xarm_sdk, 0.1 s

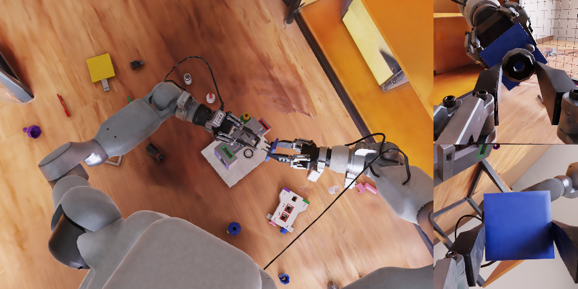R 382 -42 393, -27 93 -23, -80 -9 60, 54. L 378 13 395, -1 -100 8, -100 1 0, 28. Camera 122 3 1427, 19 10 -98, 46 -89 0
right.set_servo_cartesian([382.4, -42.3, 393.5, 110.7, 50.1, -147.5])
right.set_gripper_position(450)
left.set_servo_cartesian([377.8, 13.3, 394.9, 0.5, -85.4, 88.9])
left.set_gripper_position(236)

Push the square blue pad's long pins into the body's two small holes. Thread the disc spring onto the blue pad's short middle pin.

right.set_servo_cartesian([382.5, -42.1, 392.4, 107.2, 47.4, -149.6])
right.set_gripper_position(105)
left.set_servo_cartesian([380.3, 10.8, 394.0, -61.0, -80.4, 149.1])
left.set_gripper_position(0)
